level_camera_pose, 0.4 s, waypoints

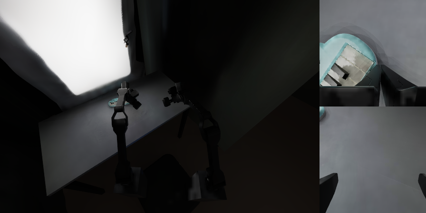R 65 732 648, -46 71 54, 82 12 56, 86. L -231 835 708, 18 90 41, 72 16 -67, 0. Camera 863, -1 78 62, 100 1 0
R516683412454571554582512556086 L442709427518590541572516433000

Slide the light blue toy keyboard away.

R517683413454570554583512555086 L442709427519590541571516432041
